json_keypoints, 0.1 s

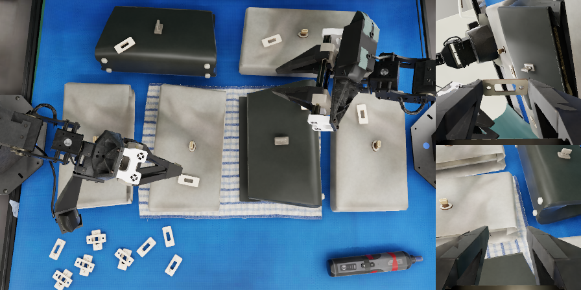R 76 -82 193, 17 89 -42, 98 -19 0, 30. L -72 92 183, -17 -88 -45, 27 40 -88, 36. Camera -159 12 778, 21 1 -98, 1 -100 -1
{"right": {"points": [55.0, -189.3, 243.7, 51.1, -77.6, 193.3, 100.5, -87.2, 193.2]}, "left": {"points": [-52.5, 197.5, 237.2, -64.9, 103.3, 158.8, -80.0, 81.0, 207.8]}}

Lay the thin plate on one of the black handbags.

{"right": {"points": [32.0, -168.6, 231.3, 18.9, -49.7, 204.0, 69.1, -54.9, 204.2]}, "left": {"points": [-29.1, 194.0, 225.1, -38.5, 83.1, 174.9, -44.9, 73.1, 218.2]}}
